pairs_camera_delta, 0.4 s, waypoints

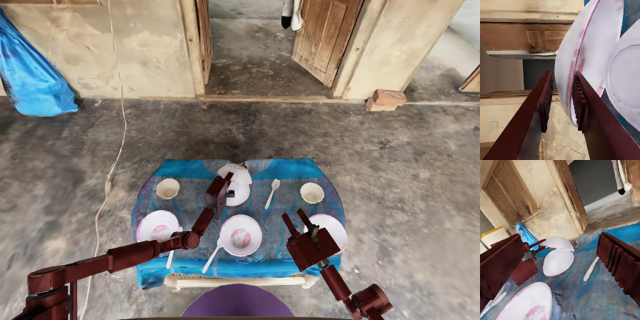R 180 187 771, -42 -75 51, 80 -4 60, 69. L -41 70 938, 39 -65 65, -6 69 73, 17. Base. Camera 904, 1 -61 -79

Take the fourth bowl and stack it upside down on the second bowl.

R: position x=+0 y=+0 z=+0 rotation rx=-0.1 ry=+0.0 rz=+0.0 grip=-1 | L: position x=-3 y=+7 z=-2 rotation rx=-2.9 ry=-0.8 rz=+0.5 grip=+6
